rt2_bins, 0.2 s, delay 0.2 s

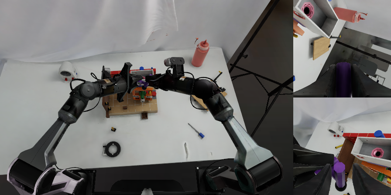R 351 -33 349, 49 73 -48, 42 -68 -60, 28. L 353 18 334, 47 -74 -49, 44 -28 85, 18. Camera -7 -10 940, 42 0 -91, -3 -100 -1

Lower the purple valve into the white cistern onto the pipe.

0 128 128 128 128 128 128 255 128 128 128 128 128 128 255
